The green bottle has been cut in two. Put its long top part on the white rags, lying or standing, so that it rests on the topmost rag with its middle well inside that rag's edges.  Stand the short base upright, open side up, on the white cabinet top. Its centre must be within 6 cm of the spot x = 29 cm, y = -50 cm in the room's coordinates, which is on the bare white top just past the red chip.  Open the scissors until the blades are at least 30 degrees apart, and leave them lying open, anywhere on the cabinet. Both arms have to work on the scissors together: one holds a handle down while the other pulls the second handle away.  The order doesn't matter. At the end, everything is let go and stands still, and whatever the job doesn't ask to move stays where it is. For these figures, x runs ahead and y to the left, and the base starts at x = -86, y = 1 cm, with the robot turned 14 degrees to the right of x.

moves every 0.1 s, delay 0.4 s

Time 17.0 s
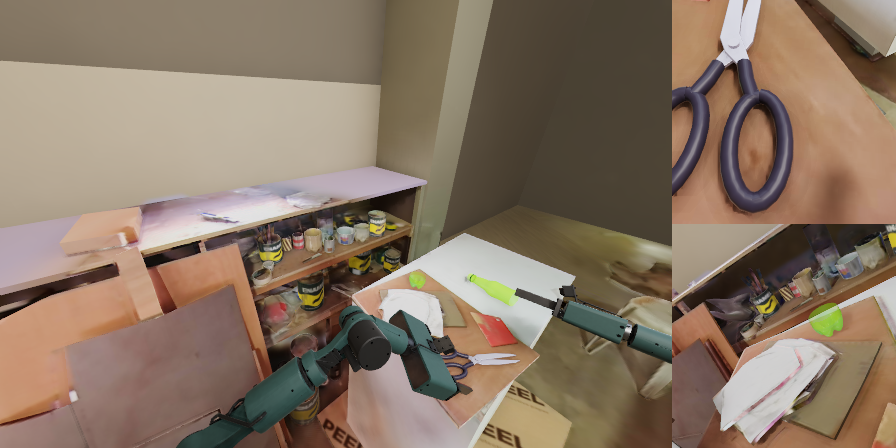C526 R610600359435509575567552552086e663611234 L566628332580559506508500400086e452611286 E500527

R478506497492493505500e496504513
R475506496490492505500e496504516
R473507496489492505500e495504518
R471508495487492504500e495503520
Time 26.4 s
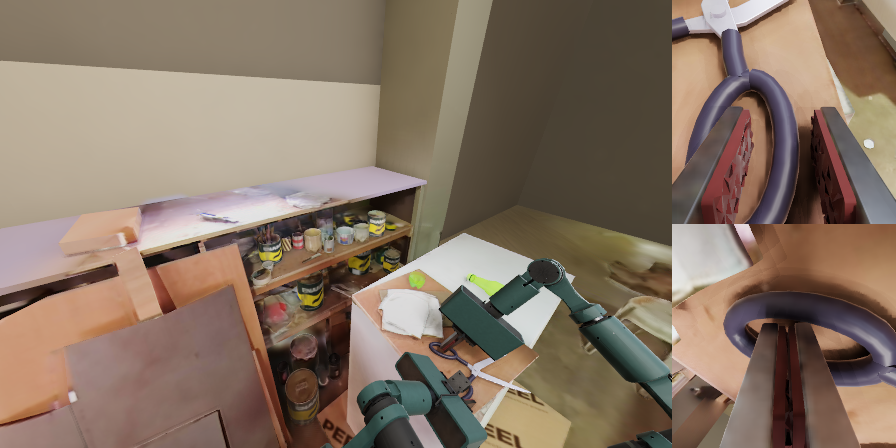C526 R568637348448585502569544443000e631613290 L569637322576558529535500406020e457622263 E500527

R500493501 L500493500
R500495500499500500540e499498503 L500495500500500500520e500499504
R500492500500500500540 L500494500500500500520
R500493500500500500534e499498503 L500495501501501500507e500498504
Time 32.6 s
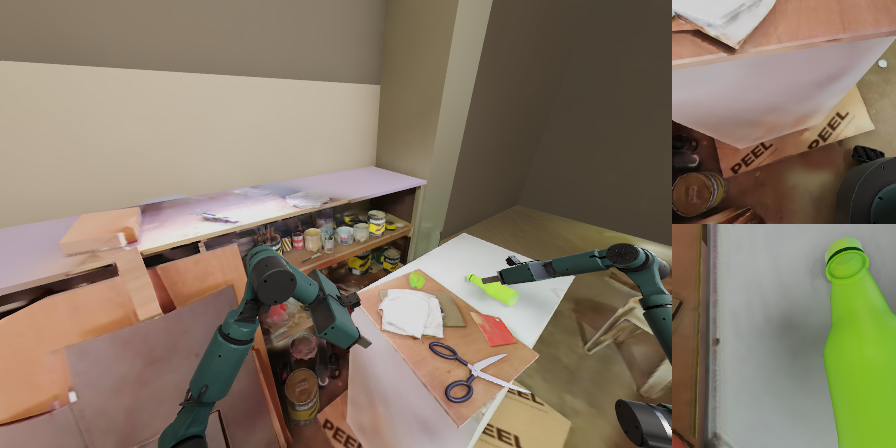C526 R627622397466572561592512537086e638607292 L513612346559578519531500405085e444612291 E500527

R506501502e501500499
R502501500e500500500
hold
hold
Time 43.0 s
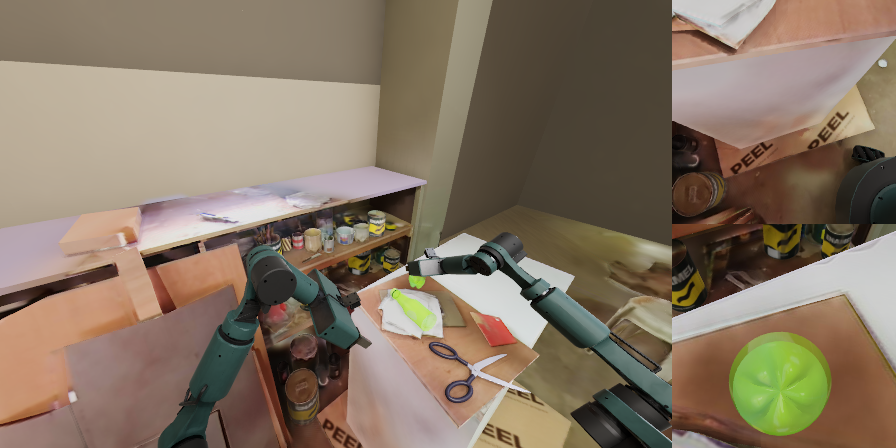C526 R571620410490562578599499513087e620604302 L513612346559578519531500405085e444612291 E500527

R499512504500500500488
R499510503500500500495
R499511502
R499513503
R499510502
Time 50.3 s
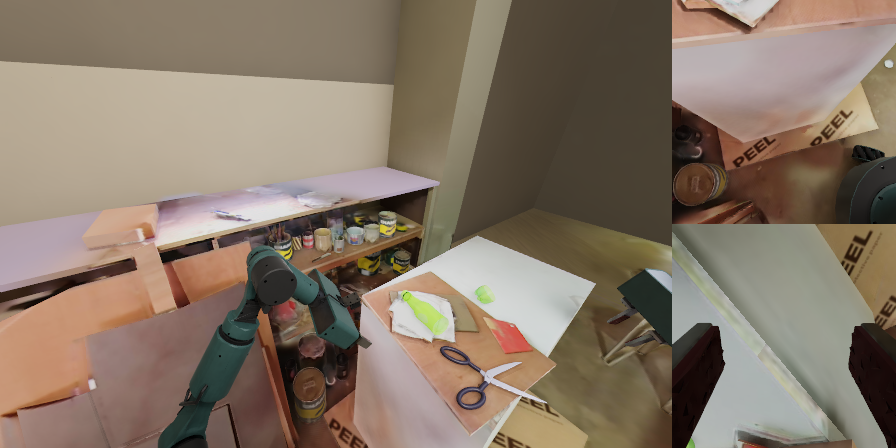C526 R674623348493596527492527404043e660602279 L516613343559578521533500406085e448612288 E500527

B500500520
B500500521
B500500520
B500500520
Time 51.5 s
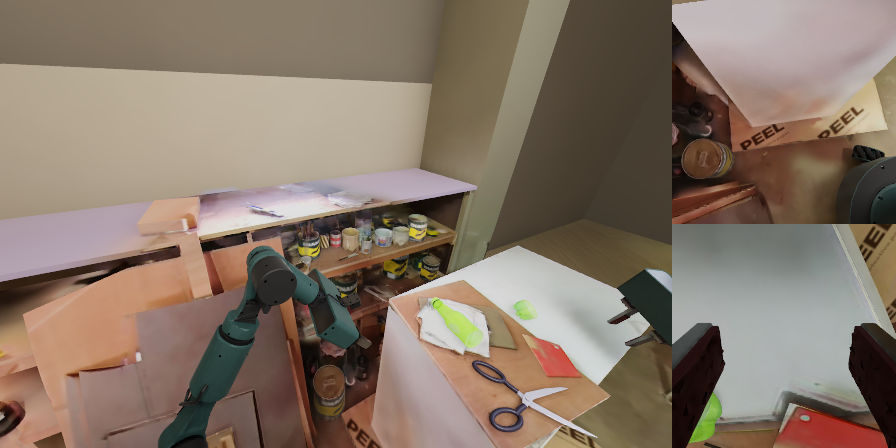C527 R670623348493596527493527404043e656602278 L511613342559578521534500406085e444612286 E500527

B500500520
B500500520
B500500520
B500500520
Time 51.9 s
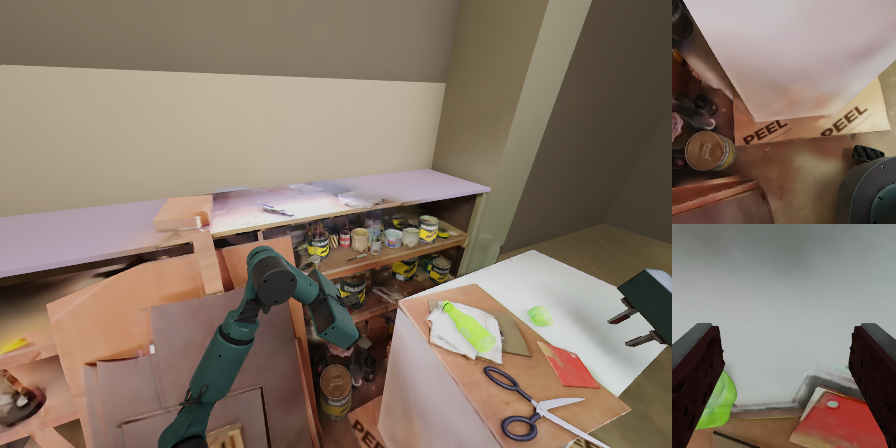C527 R670623348493596527492527404043e656602278 L511613342559578521534500406085e444612286 E500527

B500500521
B500500521
B500500520
B500500520
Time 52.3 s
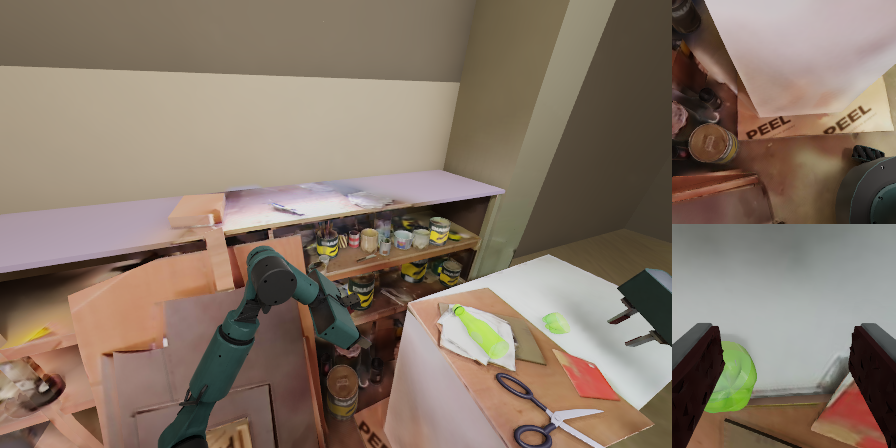C527 R669626346493596527492527404043e655605277 L511616342559578520533500406085e443615286 E500527

B500500520
B500500520
B500500520
B500500520
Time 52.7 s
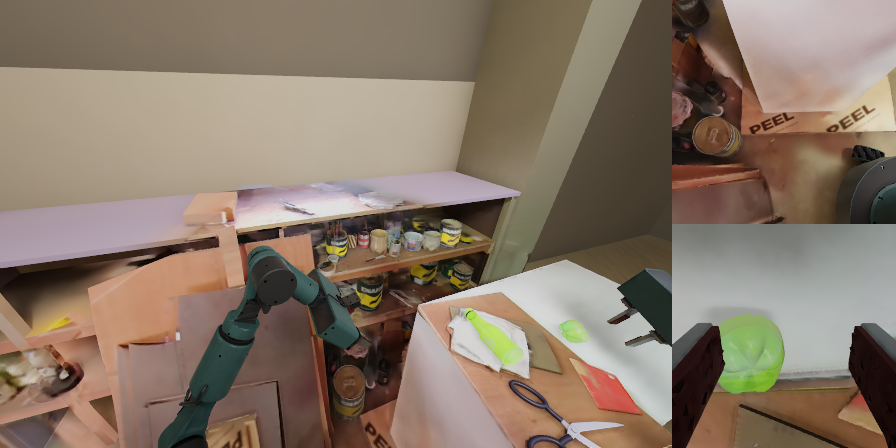C527 R669626346493596527492527404043e655605277 L511616342559578520533500406085e443615286 E500527

B501500515
B500500509
hold
hold
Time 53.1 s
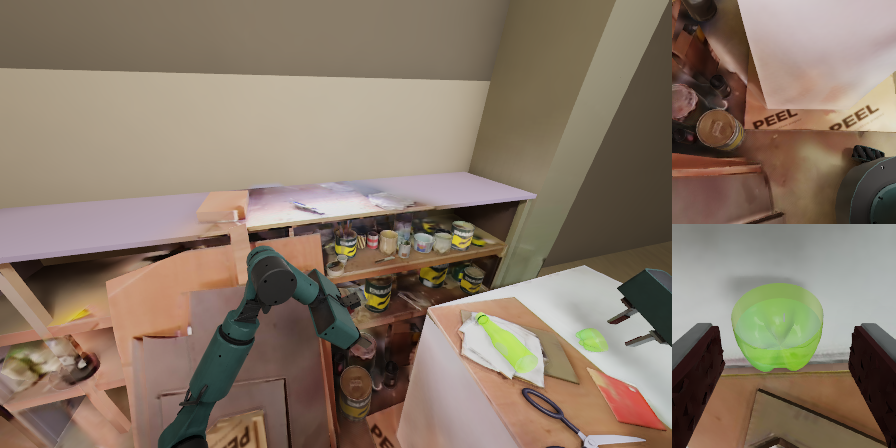C527 R670626349493596527492527404043e656605279 L512616345559578520533500406085e444615289 E500527

hold
hold
hold
R499505499500500500528
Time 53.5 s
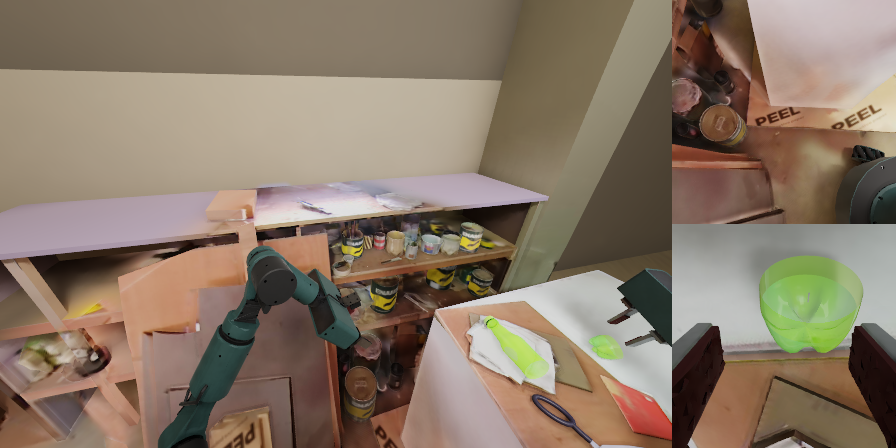C527 R673621343494596527491527404043e658600273 L515611339559578520532500405085e447610284 E500527

R499510498500500501528
R499512498500500501513
R499512498e507502487
R500512499e508501486
R501512499
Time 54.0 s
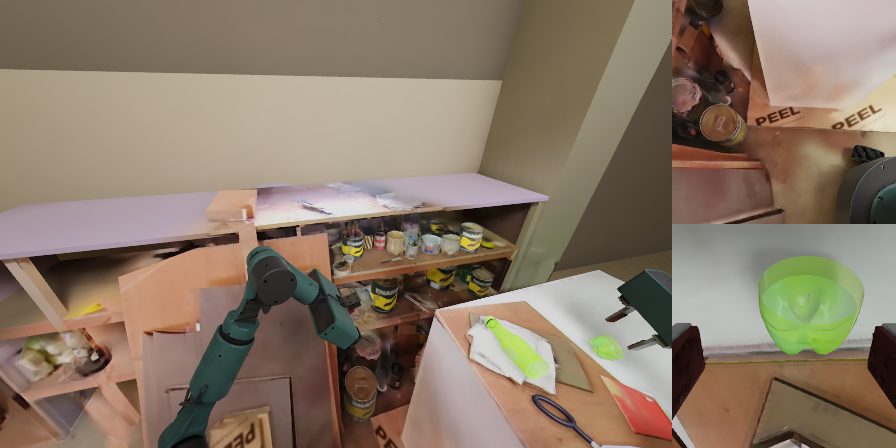C527 R674623342493596527491527404071e659601272 L515611339559578520532500405085e447610284 E500527

R500513501
R499513502
R500508501
R500509502
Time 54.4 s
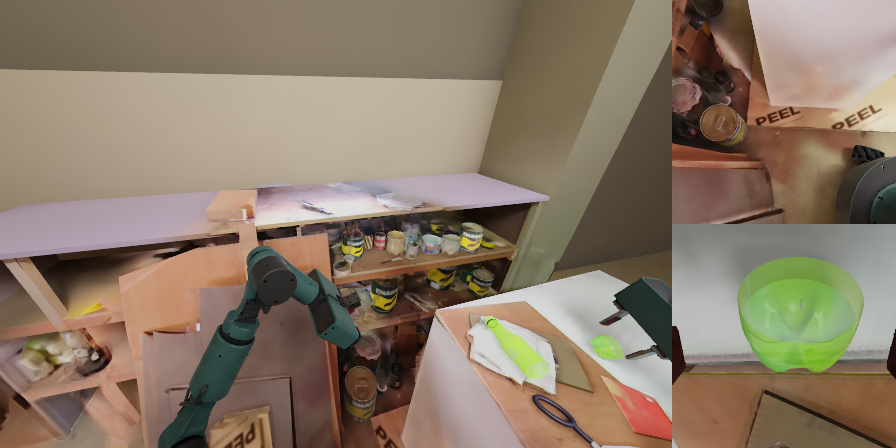C527 R673628342493596528491527404071e660603268 L515611339559578520532500405085e447610284 E500527

R500512504
R500509502
R500506501e503499496
R500506502e503498496
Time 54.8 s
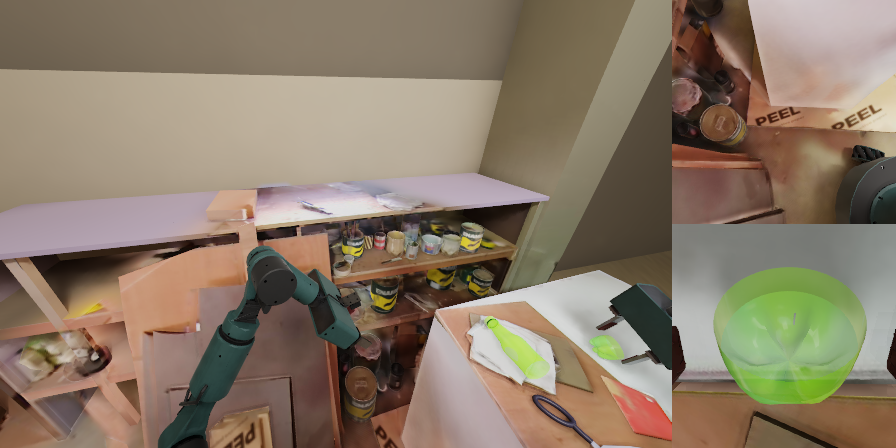C527 R673632342493596528490527404071e660605267 L515611339559578520532500405085e447610284 E500527

R501504501500499500474
R500501500500499500474
R500500500500500500488
R500500500500500500494
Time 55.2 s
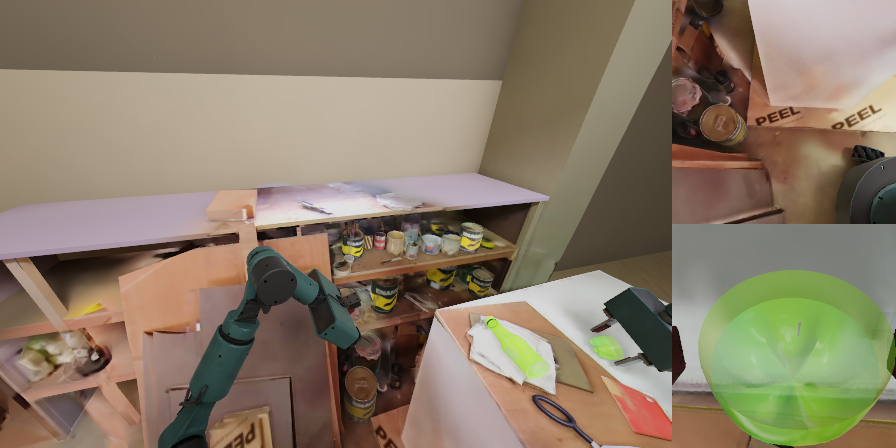C527 R673636344493596528491527404064e660605266 L515611339559578520532500405085e447610284 E500527

R500500500500500500494
R500500500500500500494
R500494500500500500504
R500488500
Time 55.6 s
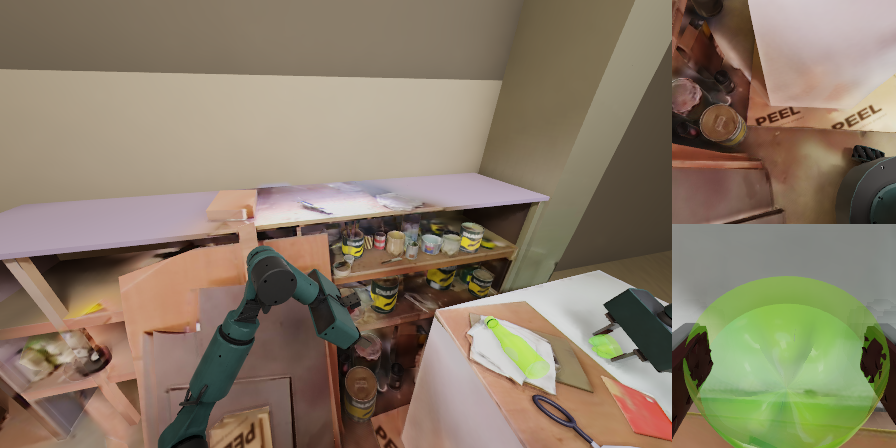C527 R673636344493596528491527404052e660605266 L515611339559578520532500405085e447610284 E500527

R500492500
R500492499
R499488498
R499486499
R500486499
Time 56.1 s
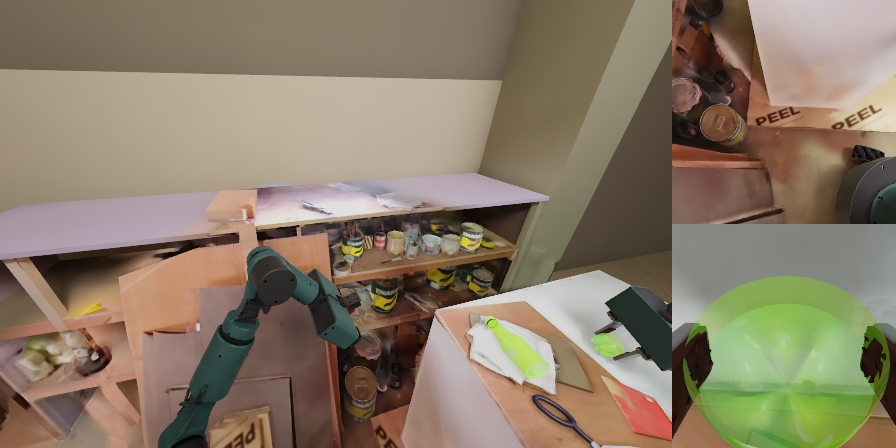C527 R673633343492596528491527404052e660604266 L515611339559578520532500405085e447610284 E500527

R500486499
R499486499
R499489499
R500495500
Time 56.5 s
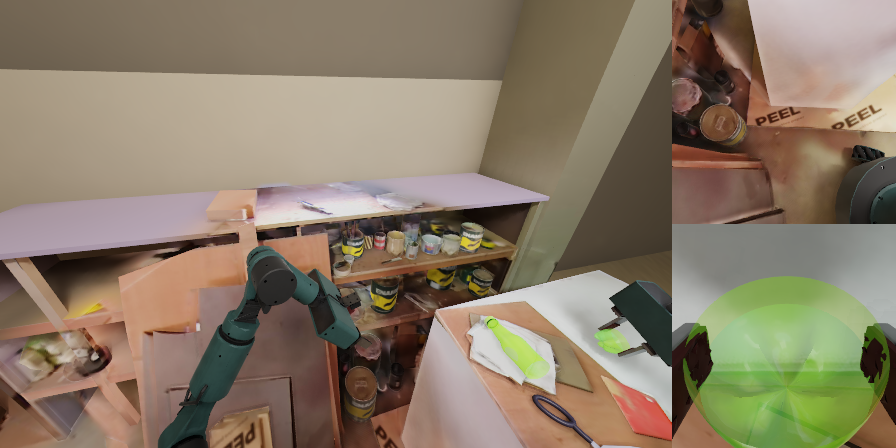C527 R673628343492596528491527404052e661602268 L515611339559578520532500405085e447610284 E500527

hold
hold
hold
Re500500500
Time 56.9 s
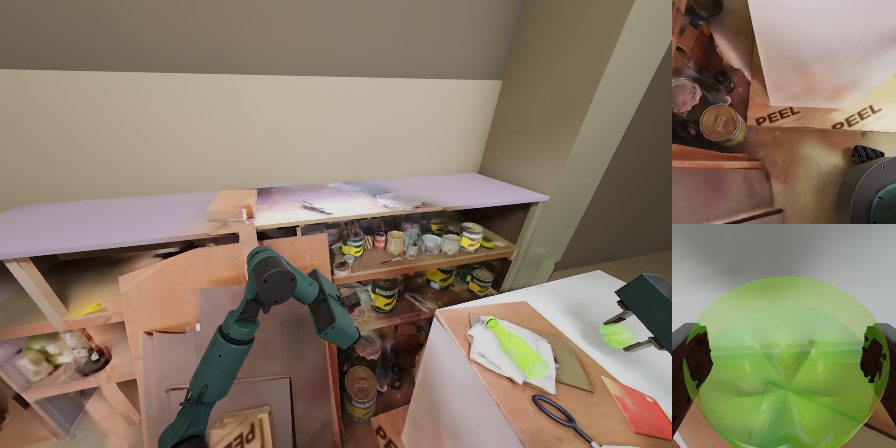C527 R673624342492596528491527404052e661600269 L515611339559578520532500405085e447610284 E500527

R498500501501497499500e499502500
R496502503503493499500e498505499
R495503505505491499500e497508497
R493503505506489498500e496510497
R492504506507487497500e495512496
R492504506508486497500e494514495
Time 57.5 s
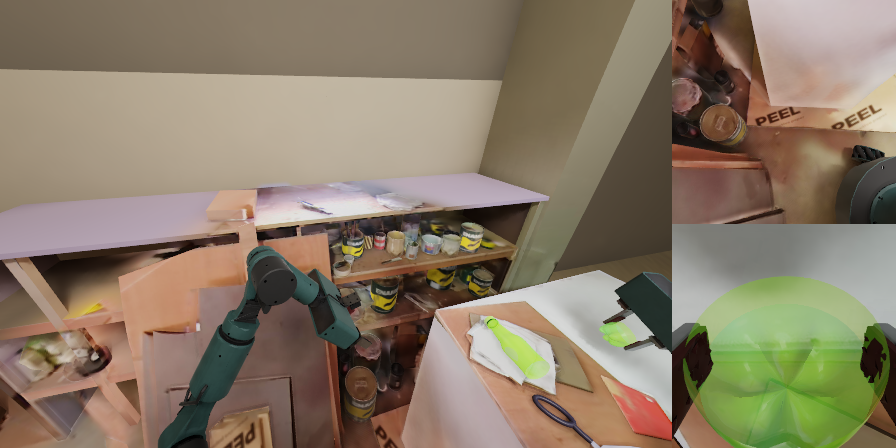C527 R672623343492595530498530405052e661602268 L515611339559578520532500405085e447610284 E500527

R492504505509485496500e493516493
R492505505511484495500e492518491
R493504504512483494500e491519489
R494504502512484493500e490519489
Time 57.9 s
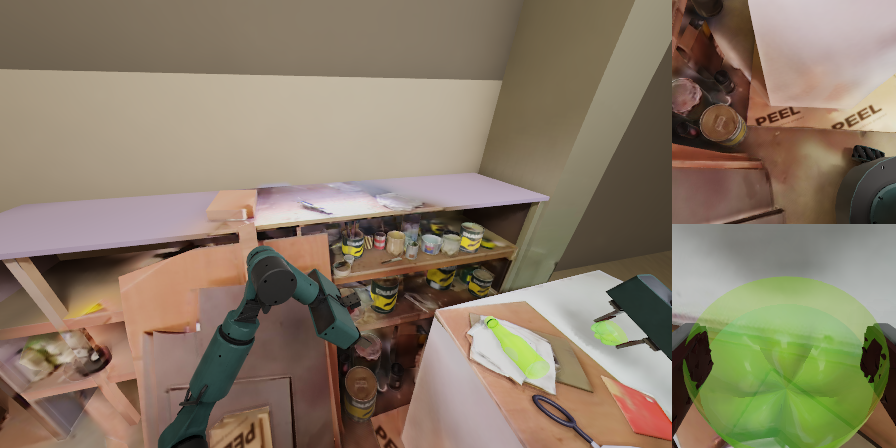C527 R669625346489592538517539410052e659606266 L515611339559578520532500405085e447610284 E500527

R496504500512484492500e489520487
R499503498513485490500e489520485
R502503496513486489500e488520483
R504503493512487488500e488519482
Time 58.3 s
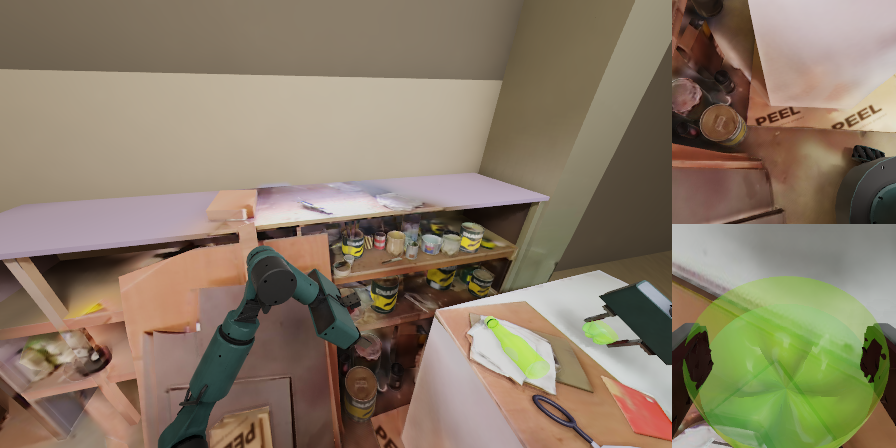C527 R666626347486585551543551426052e655614262 L515611339559578520532500405085e447610284 E500527

R507502490512489487500e487519481
R510503487512490487500e486518479
R512503485510491486500e487517479
R515502482509493485500e487515478
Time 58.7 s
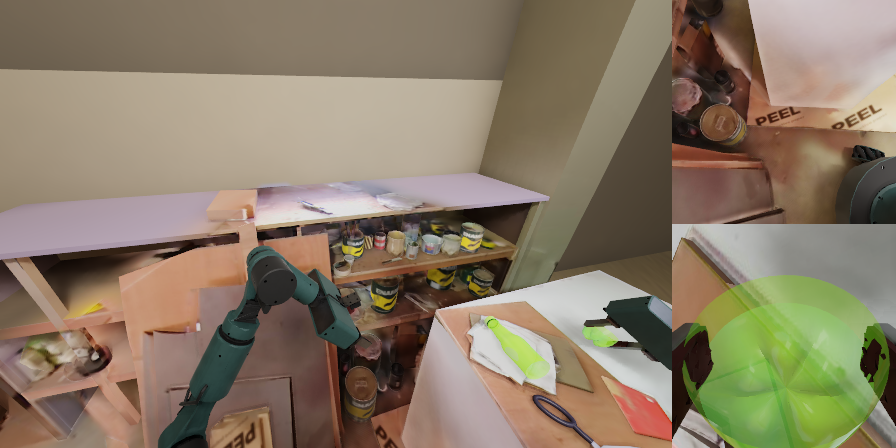C527 R667627345488575565570553452052e649623254 L515611339559578520532500405085e447610284 E500527

R516502480509494484500e486514477
R517502478507495484500e486513477
R518502477506497484500e487511479
R519501476505498485500e487510479
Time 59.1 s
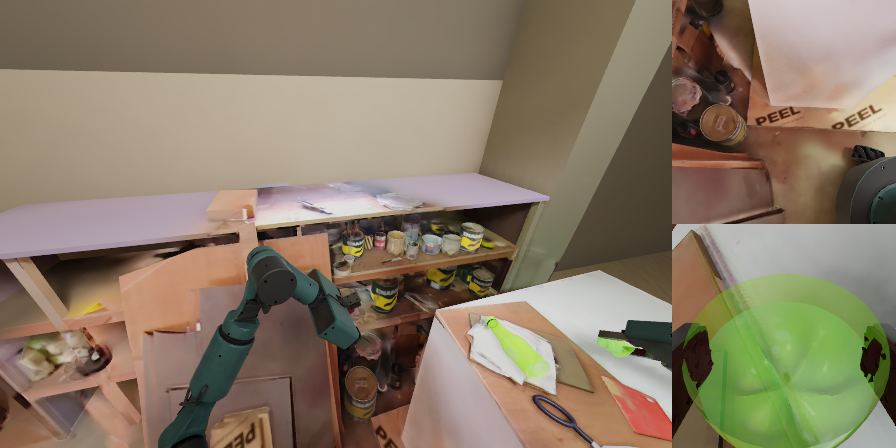C527 R672627340493567574585544469052e644630246 L515611339559578520532500405085e447610284 E500527

R518501476503498486500e489508480
R516501477502499486500e490506482
R514501479501500488500e490506484
R513500481501500490500e492504486
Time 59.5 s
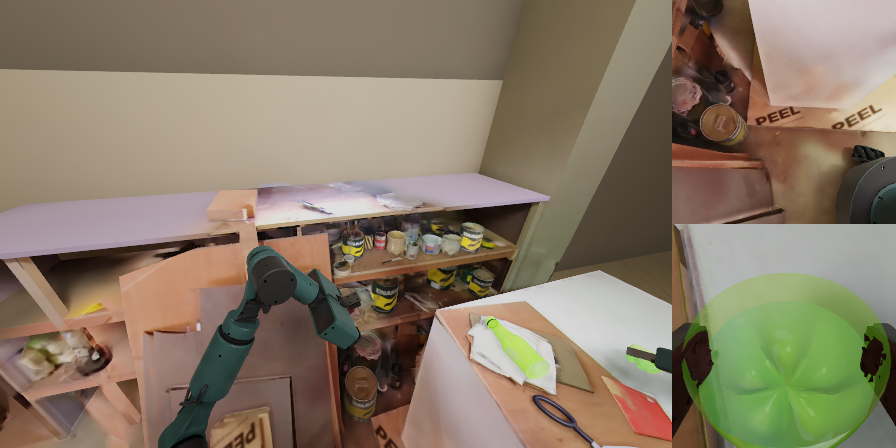C527 R681628330504559580595524478052e639635237 L515611339559578520532500405085e447610284 E500527

R510500485501500492500e494503489
R507501489500500494500e495502492
R504500493500500496500e498501496
R502500497e499500498
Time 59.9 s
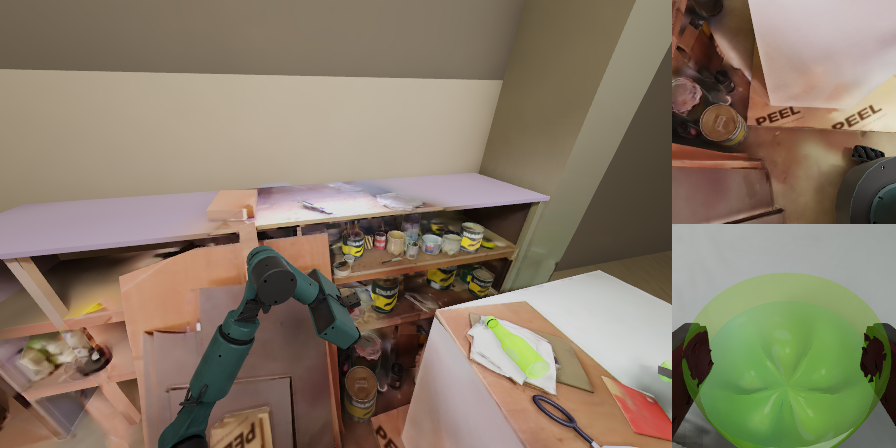C527 R687627321514555582598505480052e635637230 L515611339559578520532500405085e447610284 E500527

hold
hold
hold
hold
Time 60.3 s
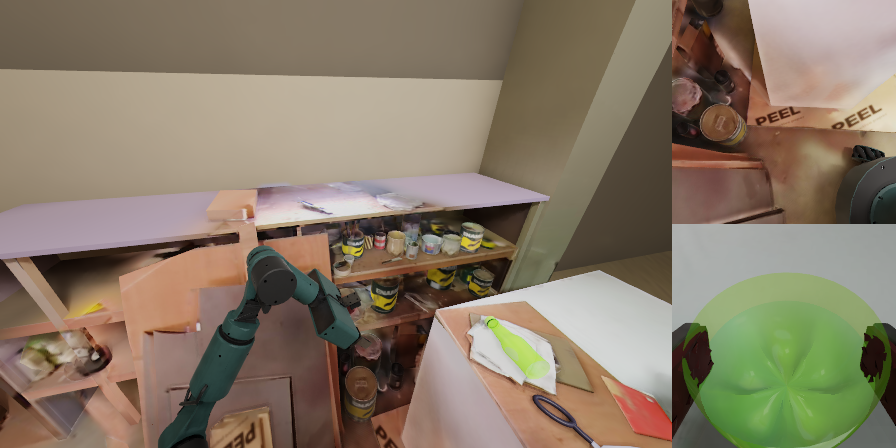C527 R689627318517554582598500480052e634638227 L515611339559578520532500405085e447610284 E500527

R500506500
R500512500
R499510500
R500510500
R500513500
R500509500
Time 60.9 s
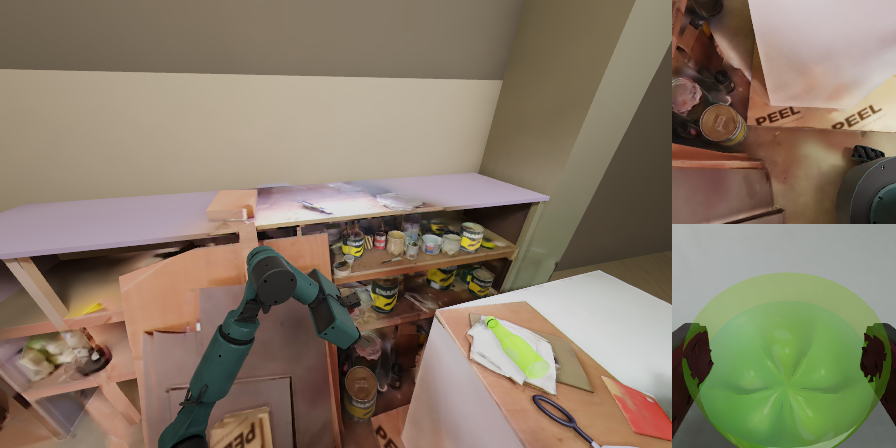C527 R689630318517554583598499480052e632639227 L515611339559578520532500405085e447610284 E500527

R500505500e501499493
R500504500e502499492
R500504499
R500502499500500501516
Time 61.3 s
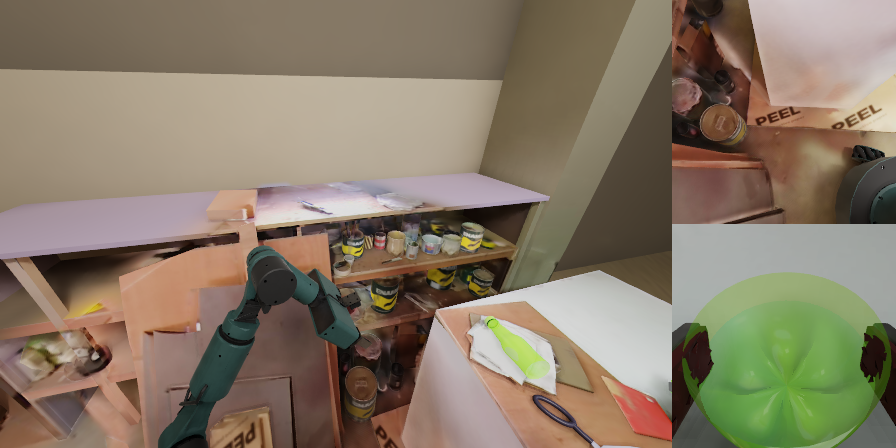C527 R689634318517554583598499480052e630639226 L515611339559578520532500405085e447610284 E500527

R500501500500500501516
R500500500500500500506
hold
hold
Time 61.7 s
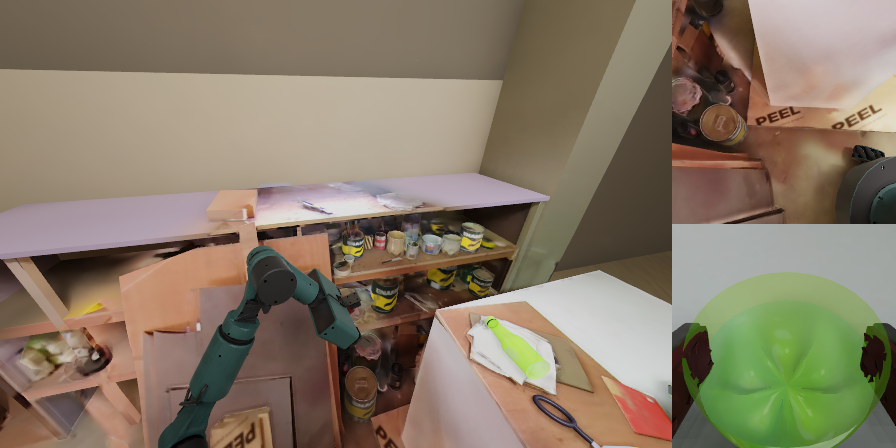C527 R689635317517554582598500480061e629639224 L515611339559578520532500405085e447610284 E500527

hold
R500494500
R500488500
R500486500
R500486500
R500492500
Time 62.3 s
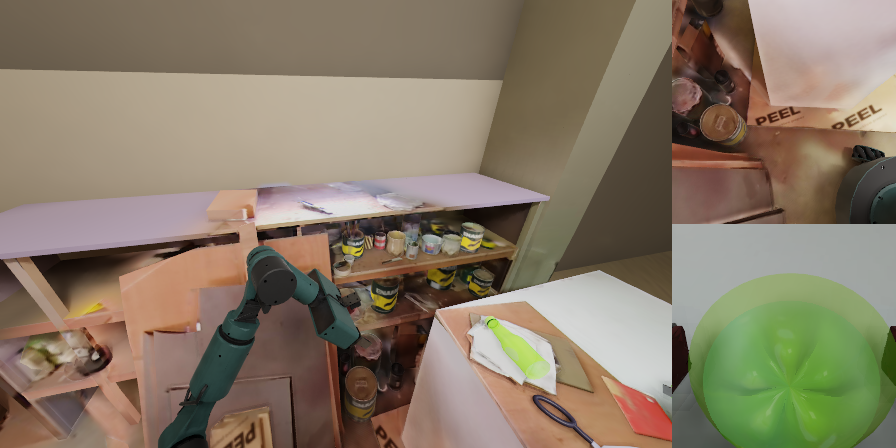C527 R689635317517554582598500480067e630639224 L515611339559578520532500405085e447610284 E500527

R500492498500500500512
R499488497500500500512
R500486496
R500487496
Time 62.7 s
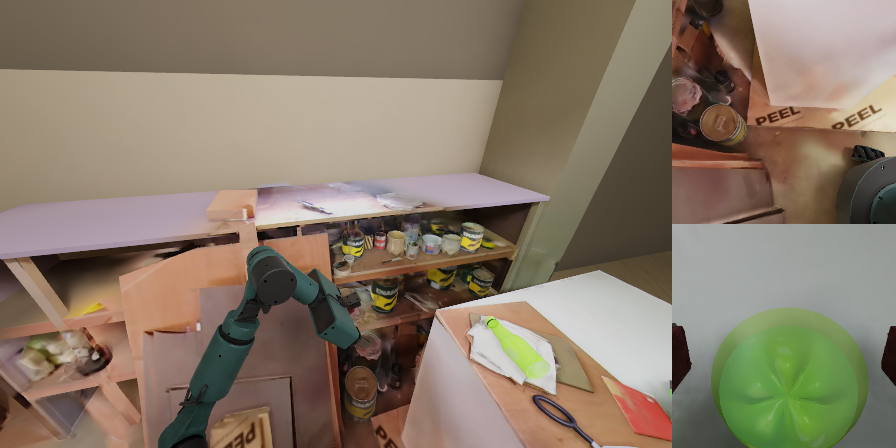C527 R689629317517555582598500480071e634638225 L515611339559578520532500405085e447610284 E500527

R499487496
R499492498
R500492498500500500507
R500488496500500500507
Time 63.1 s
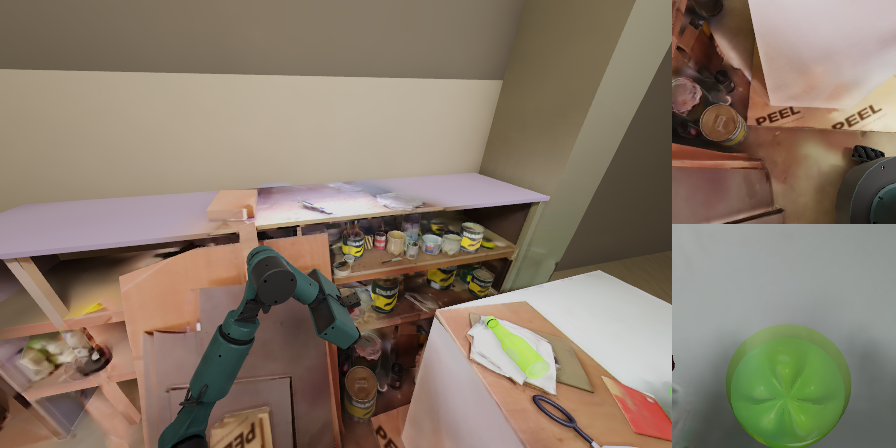C527 R689625315517555582598500480079e636636225 L515611339559578520532500405085e447610284 E500527

R499487495
R499487495
R499487495
R500490496
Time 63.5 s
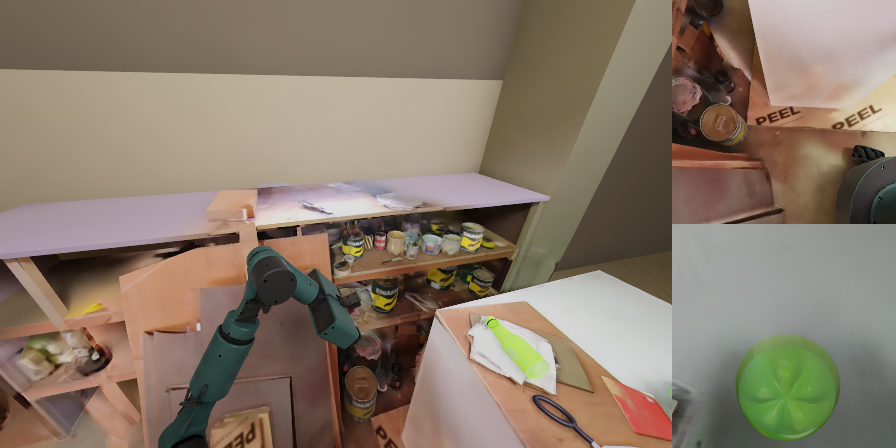C527 R689620314517555582598500480086e639635225 L515611339559578520532500405085e447610284 E500527

R500496499
hold
hold
hold
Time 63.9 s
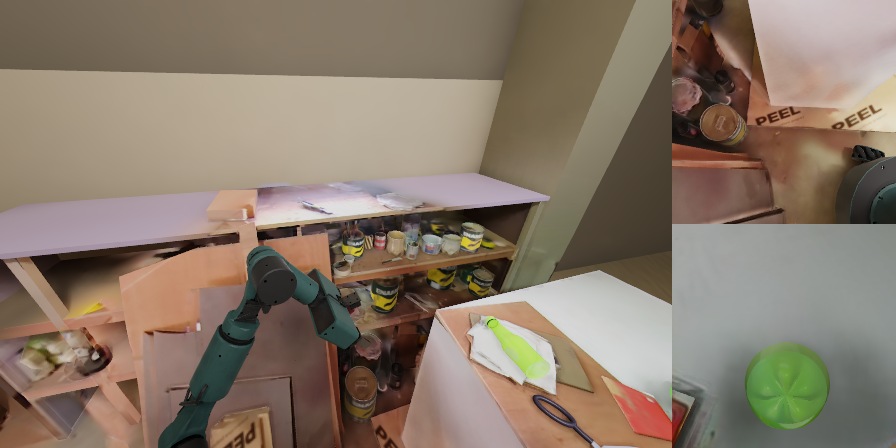C527 R688615312517555582598500480086e642633224 L515611339559578520532500405085e447610284 E500527

hold
hold
hold
hold
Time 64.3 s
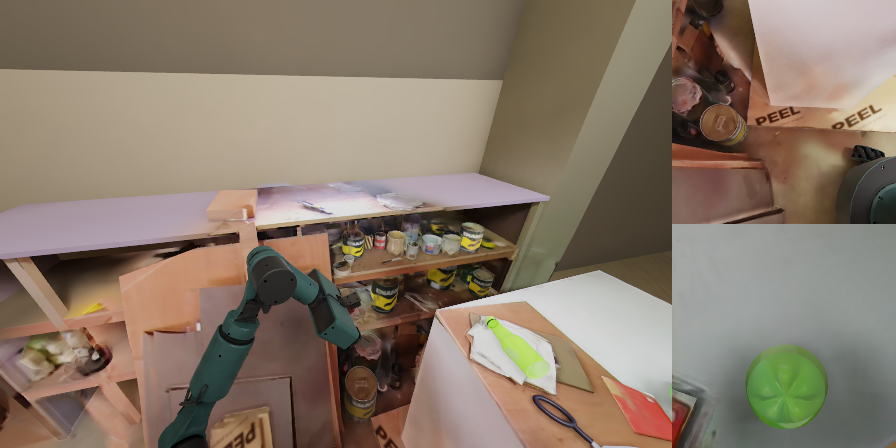C527 R688615312517554582598500480086e642633224 L515611339559578520532500405085e447610284 E500527

hold
hold
hold
hold
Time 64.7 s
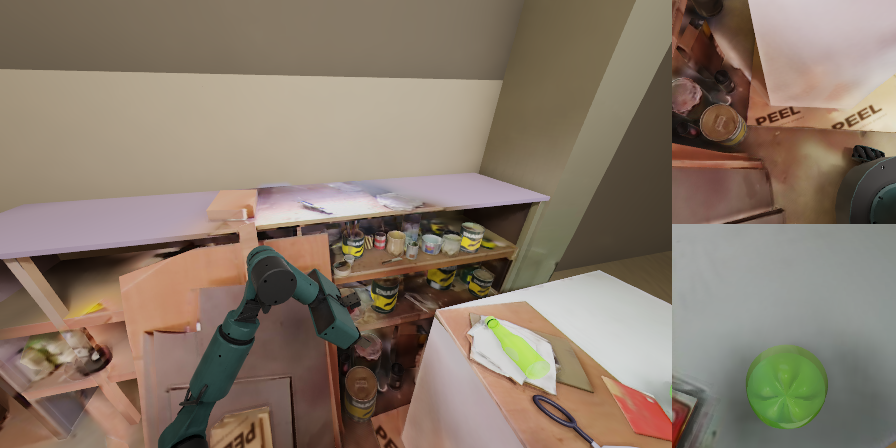C527 R688615312517554582598500480086e642633225 L515611339559578520532500405085e447610284 E500527

hold
hold
hold
hold
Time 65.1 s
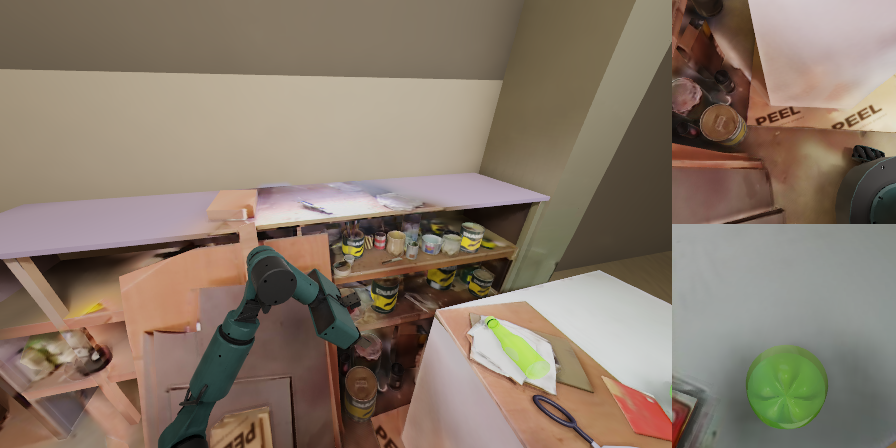C527 R688615312517554582598500480086e642633225 L515611339559578520532500405085e447610284 E500527

done
